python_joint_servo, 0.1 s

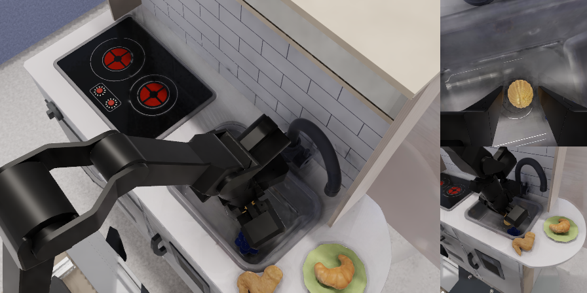R joints -4 115 60 -18 3 11, 392 -34 25, 30 -8 -95, -25 -97 0, 44. Camera 159 -214 795, 31 34 -89, 74 -67 0
arm.servo_j([-0.062, 2.001, 1.048, -0.307, 0.058, 0.183])
arm.gripper.move(0.044)

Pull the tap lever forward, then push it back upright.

arm.servo_j([-0.061, 1.913, 1.017, -0.301, 0.064, 0.168])
